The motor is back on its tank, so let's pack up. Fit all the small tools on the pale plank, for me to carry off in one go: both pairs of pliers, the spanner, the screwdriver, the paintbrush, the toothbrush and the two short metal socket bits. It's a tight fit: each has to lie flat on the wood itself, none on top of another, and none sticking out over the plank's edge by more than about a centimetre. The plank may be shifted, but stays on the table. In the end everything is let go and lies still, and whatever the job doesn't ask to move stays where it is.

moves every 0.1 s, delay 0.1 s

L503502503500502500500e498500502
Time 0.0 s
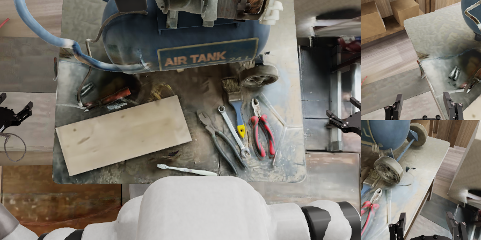C579 R603739304462556573589500546070e583717190 L381737308524557579595504469071e413725195

L513508511500506500500e494500507
L526515521499511500500e488499514
L537522527498516500500e483498520
L544528528497520500500e479496525
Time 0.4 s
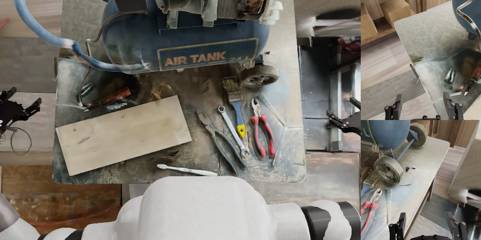C579 R603739304462556573589500546070e583717190 L388741314532557575591504459071e410725198

L546535525495522501500e478494528
L544539518494522503500e477492528
L538541511494521504500e478490526
L529540503493518505500e480489523
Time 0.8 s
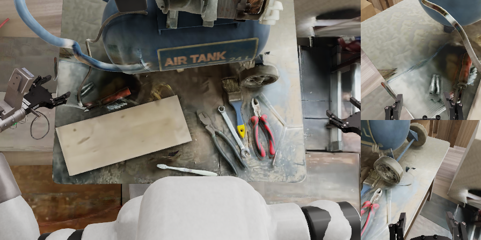C579 R603739304462556573589500546070e583717190 L406755323551563559574502433071e401722208

L519536498493515505500e483489519
L511528496495511505500e487491515
L505517496497506503500e493494509
L501507499498503501500e497498504
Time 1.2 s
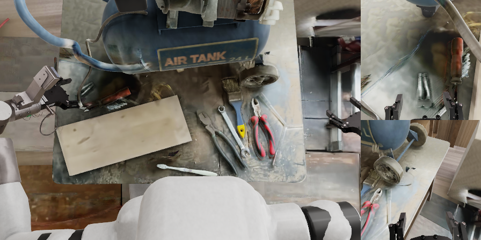C579 R603739304462556573589500546070e583717190 L413768323557570543560500420071e395719214

hold
hold
hold
hold
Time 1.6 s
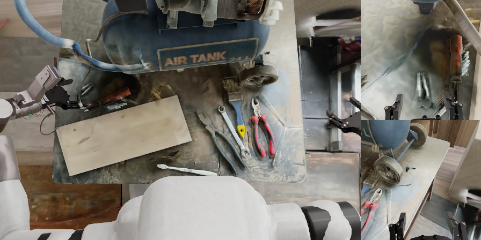C579 R603739304462556573589500546070e583717190 L413769323557571541559499419071e395718215

L505505503500499500482
L509510506500498500482
L509513504500499500488e495496502
L505514502e491492501
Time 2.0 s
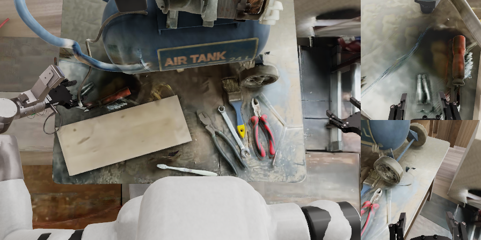C579 R603739304462556573589500546070e583717190 L415771325557571542560500420054e395719216

L500513499499501501490
L501508499500500500491
L500503501500500500460
L501502500500500499460e496496500
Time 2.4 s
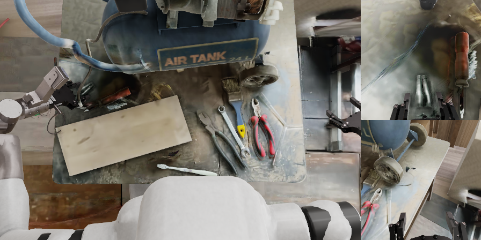C579 R603739304462556573589500546070e583717190 L415775325556571542560500420039e393717216

L501501500500500499468e496496500
L499501499499500500475
L499501499499500500475
L499501499500500500475
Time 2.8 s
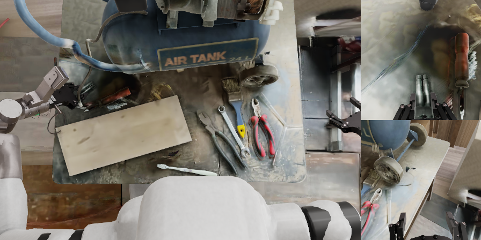C579 R603739304462556573589500546070e583717190 L416775325557571542560500420025e392716216

L500495500
L500488500
L500477500
L500471501e484483497
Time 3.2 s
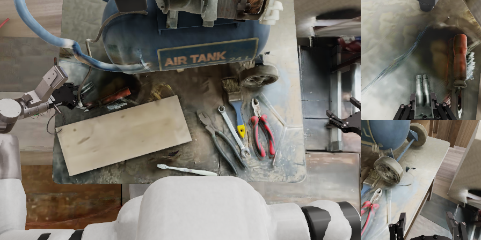C579 R603739304462556573589500546070e583717190 L416773324557571542560499420025e391715216

L500480501e487486498
L499494500
L501500499
hold
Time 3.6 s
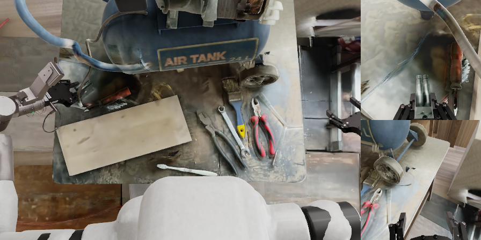C579 R603739304462556573589500546070e583717190 L415767325557571542560500420025e388712214

hold
L497499486
L494499471500499500490
L494501477
L495500476e491484478
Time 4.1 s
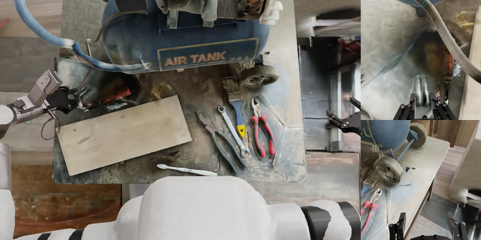C579 R603739304462556573589500546070e583717190 L414767318556571542560500420025e387710208

L493497471e491480472
L490500464
L492501464
L491500464500499500490
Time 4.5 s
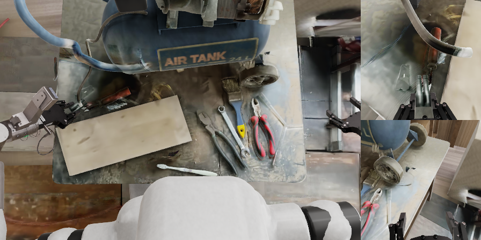C579 R603739304462556573589500546070e583717190 L412766307556571543560500420025e386704198

L492500465
L492499465
L492498464499498500490e506482469
L493498470e505482474
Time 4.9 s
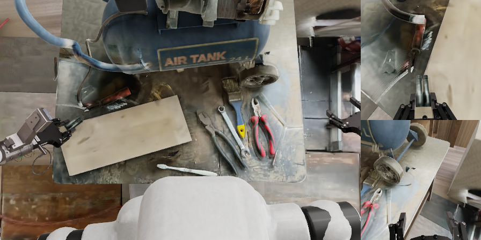C579 R603739304462556573589500546070e583717190 L410765293556571543561500421025e389700186

L496503478
L497507485
L498510492
L498511498
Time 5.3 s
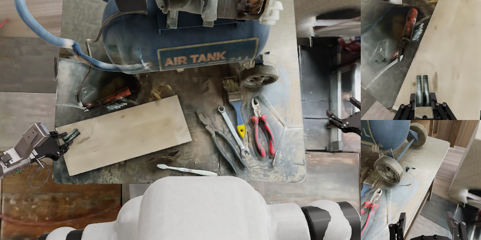C579 R603739304462556573589500546070e583717190 L408767285555571543562500421025e391695179

L500509501e496497503
L500506501e496496503
L500503499500500500514
L501501499500500500508
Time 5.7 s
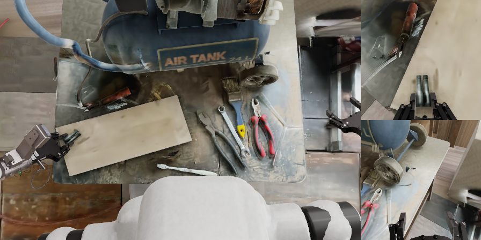C579 R603739304462556573589500546070e583717190 L408770284555571543562500422025e390695180

L501500500500500500506
hold
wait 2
L500494500
L500488500
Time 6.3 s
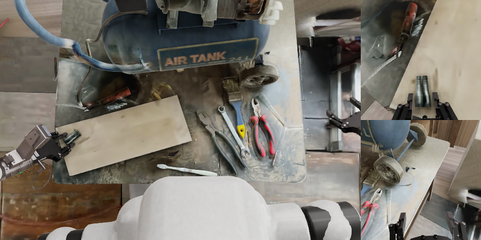C579 R603739304462556573589500546070e583717190 L408770284555571543562499422033e390695180

L499476501501500500511
L499469500501500500511
L499479501501500500507
L499493500e497494499
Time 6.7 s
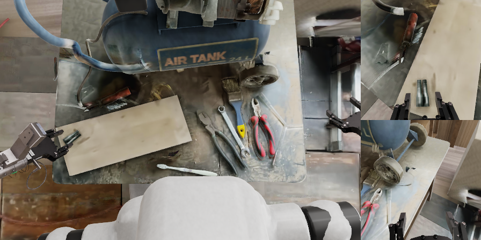C579 R603739304462556573589500546070e583717190 L408761284556571544562500421043e390693178

Le497495501
hold
hold
hold
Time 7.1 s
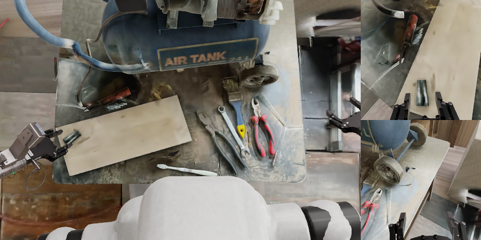C579 R603739304462556573589500546070e583717190 L408761284556571544562500422043e389691178

hold
L512502507500503505500
L523504514500505509500
L535504513500507510500
L537506510500507510500
L536506507500506509500
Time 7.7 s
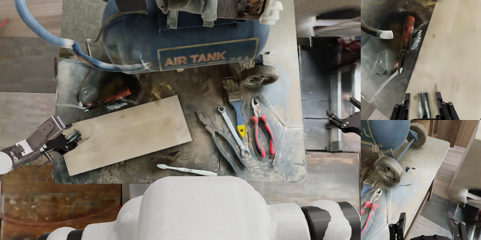C579 R603739304462556573589500546070e583717190 L416763289548578540557507418043e386690183

L536506508501506509500
L537506508502506509500
L535505508501506509500
L534502512501506510500
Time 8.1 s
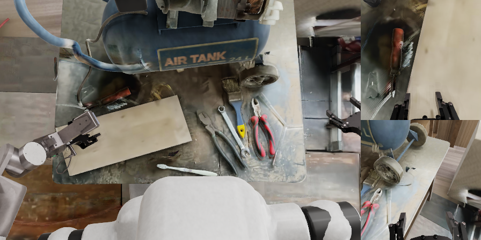C579 R603739304462556573589500546070e583717190 L429765293539584538550515415043e381690192

L533500518502506511500
L526498515502505507500
L521496522502505507500
L519496529502505510500
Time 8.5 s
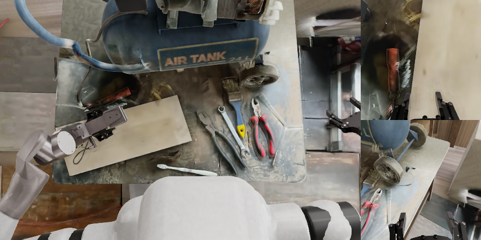C579 R603739304462556573589500546070e583717190 L439766299530588536541522412043e378695206

L518494526503505507500
L513495525503505505500
L506498525502505506500
L506497525502504505500
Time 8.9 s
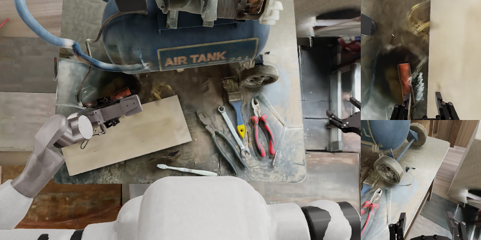C579 R603739304462556573589500546070e583717190 L444765309522590537532529410043e381702219

L505497521502503504500
L504498513501502502500
L503500510501502501500
L501501510501502502500
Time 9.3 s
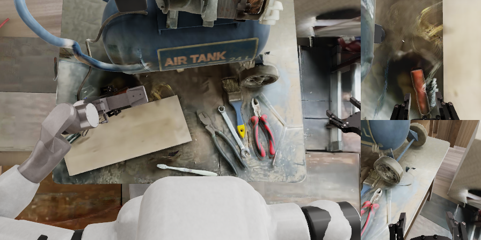C579 R603739304462556573589500546070e583717190 L445764317519591538527532409043e383705227

L501501509
L502501507500501501500
L501501506500502501500
L501501505
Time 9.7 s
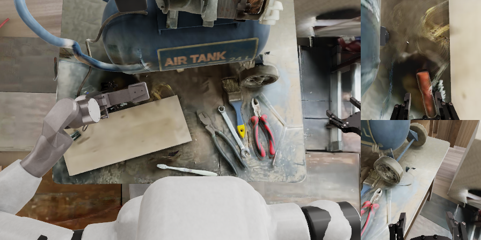C579 R603739304462556573589500546070e583717190 L445765320518591538524533409043e383705230

L501501506501501501500
L501501505
L501501504
L501501502
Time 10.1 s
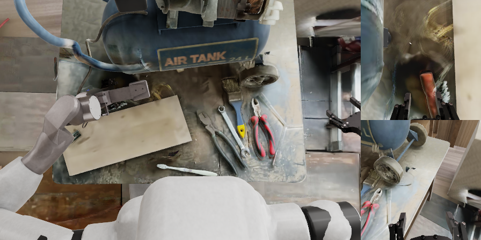C579 R603739304462556573589500546070e583717190 L445765322517591538523534409043e384706231

hold
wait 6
L504505500
L509510500
L509515500
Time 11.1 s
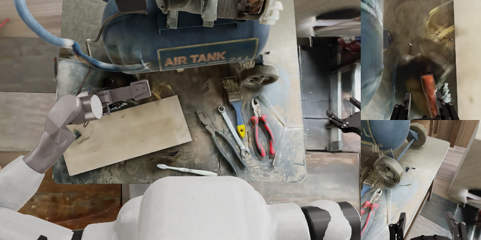C579 R603739304462556573589500546070e583717190 L446766323517591538523534409043e385707232

L506518499
L502516498
L501513498
L500509499
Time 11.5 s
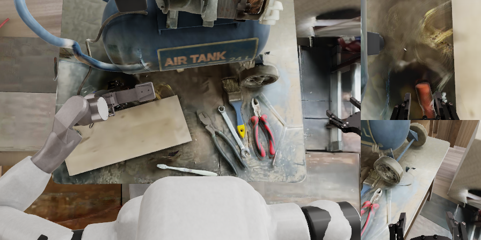C579 R603739304462556573589500546070e583717190 L448772323517591538523534409043e387709232

L501507499
L501504499500501501460
L500502499500501501460
L500501500500500500470
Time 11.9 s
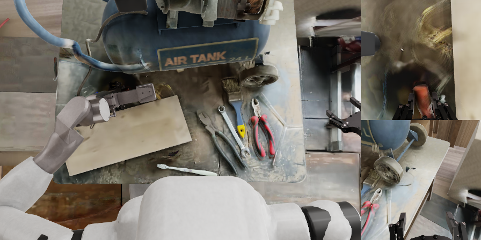C579 R603739304462556573589500546070e583717190 L448774322517591538522534409027e388710232

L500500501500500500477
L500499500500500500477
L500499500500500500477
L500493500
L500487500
